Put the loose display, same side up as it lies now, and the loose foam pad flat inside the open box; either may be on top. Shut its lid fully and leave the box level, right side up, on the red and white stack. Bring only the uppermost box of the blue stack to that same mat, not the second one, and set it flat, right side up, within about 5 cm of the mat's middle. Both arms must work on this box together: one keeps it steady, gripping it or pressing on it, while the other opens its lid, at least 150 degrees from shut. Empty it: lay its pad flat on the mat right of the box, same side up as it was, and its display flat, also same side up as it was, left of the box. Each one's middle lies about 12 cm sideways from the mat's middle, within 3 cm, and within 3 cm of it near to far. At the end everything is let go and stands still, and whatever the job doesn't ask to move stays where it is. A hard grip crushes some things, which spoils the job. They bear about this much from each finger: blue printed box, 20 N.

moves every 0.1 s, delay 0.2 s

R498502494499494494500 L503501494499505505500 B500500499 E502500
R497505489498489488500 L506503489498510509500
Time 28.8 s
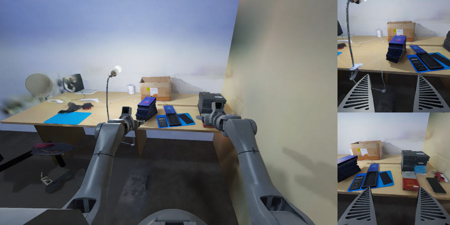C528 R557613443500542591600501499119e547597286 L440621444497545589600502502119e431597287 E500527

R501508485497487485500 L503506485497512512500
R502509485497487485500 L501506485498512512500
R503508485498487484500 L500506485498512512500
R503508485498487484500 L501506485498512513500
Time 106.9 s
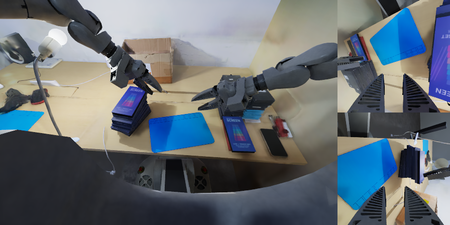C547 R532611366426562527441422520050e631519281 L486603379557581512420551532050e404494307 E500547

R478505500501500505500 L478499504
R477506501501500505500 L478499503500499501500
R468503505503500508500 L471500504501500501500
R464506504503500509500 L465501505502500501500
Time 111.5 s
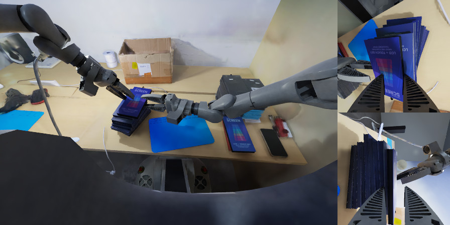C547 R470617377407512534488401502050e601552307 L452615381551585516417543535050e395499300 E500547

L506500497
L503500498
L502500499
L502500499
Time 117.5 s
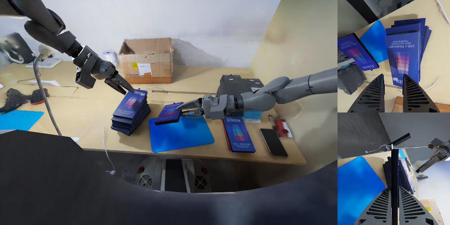C547 R513619361408537516473415546017e621535296 L455604380552584516417545534050e395494298 E500547

R509516488498494494500 L527503487493485495500
R504515490507494492500 L528503486493484495500
R502513493513494491500 L528503487493483495500
R499510499516495491500 L530501487493483495500
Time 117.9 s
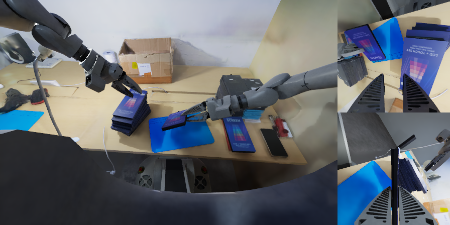C547 R518626356411545506464423552017e618535299 L465605375555582518416553514050e393495295 E500547

R499509500517495491500e512494485 L530501488493483495500
R499510499517495491500e512497485 L530501487493483495500
R498510499516496491500 L530502486492483494500
R498511499516495491500 L530503487492483494500
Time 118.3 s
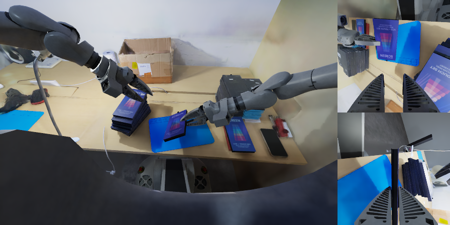C547 R518631354417555509450419531017e622532295 L478605370556580523421559488050e389497291 E500547

R498511499516495491500 L529505486492483495500
R499510500511496494500 L526510486492483495500
R499509500507498497500 L523513487492483495500
R500510499503499498500 L519523487495489495500
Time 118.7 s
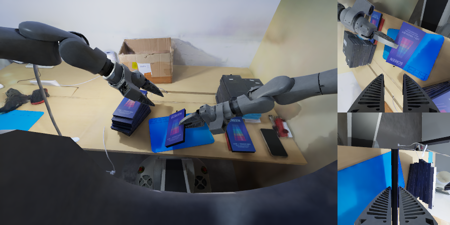C547 R517636354424562517438422510017e625531291 L491605365557577528432563463050e388500289 E500547

R500510497 L518530487498496495500
R501509498 L513528488499499496500e507506515
R501505499 L507531491500501497491e508507515
R501503499 L503531499502503498491
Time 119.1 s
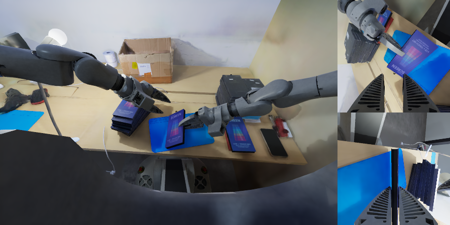C547 R517639354425563518437423506017e625531291 L499614361559575531443565450050e389504292 E500547

R501502499 L502537494501503498500
R500502499 L502528492500503498500
R500502499 L501524492500503498500
R501502499 L500522494
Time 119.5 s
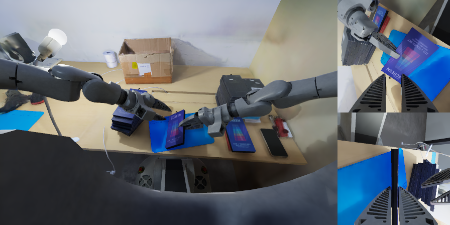C547 R517640354425563518437423506017e625532291 L500625360562571532445569452040e392508297 E500547

L500522493500502499500
L501518494
L500515494
L501512494500502500500
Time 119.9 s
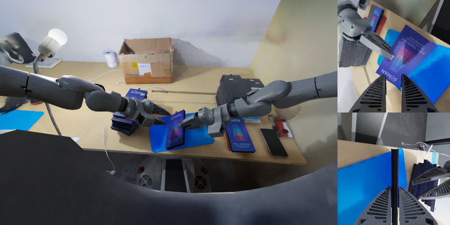C547 R517640354425563518436423506017e625532291 L500632360565570531446571454040e393512300 E500547

L501510495
L500510495500502499500
L500509496
L500510495
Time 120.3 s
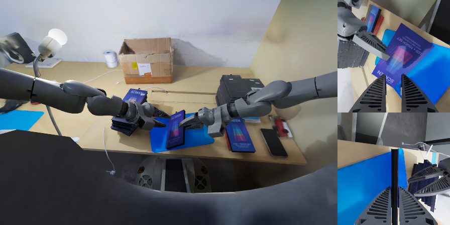C547 R517640354425563518436423506017e625532291 L500636359565569531446571455040e395514302 E500547

L501508495
L501505496
L500502497
L500501498
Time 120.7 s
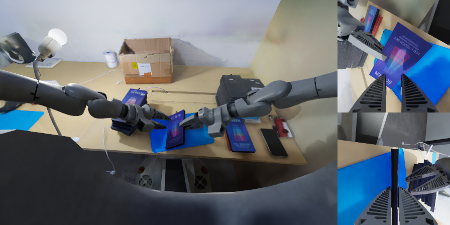C547 R517640354425563518436423506017e625532291 L500638359566569530446572455040e395515303 E500547

L500501498
L500501498
L500501498
L500501498
hold
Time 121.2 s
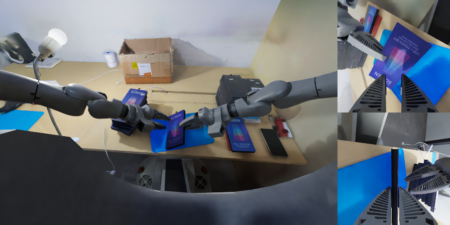C547 R517640354425563518436423506017e625532291 L500639359566569530446572456040e395515303 E500547

hold
R501504499500500500514
R503507498500500500514
R506509498500500500509
R507509500
R508510500
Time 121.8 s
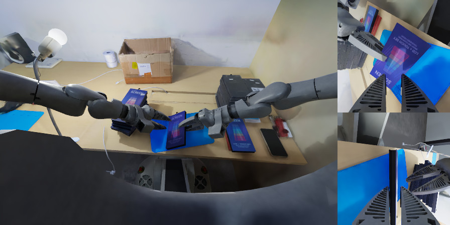C547 R518642353425563518437423506029e625532291 L500639358566569530446571456040e395515303 E500547

R508510499
R508510498
R508510498
R507510498
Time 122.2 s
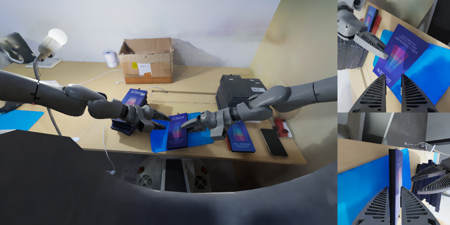C547 R521645353425563518437423506029e625534291 L500639358566569530446571456040e395515303 E500547

R507510498
R509507498
R510505497
R511503498
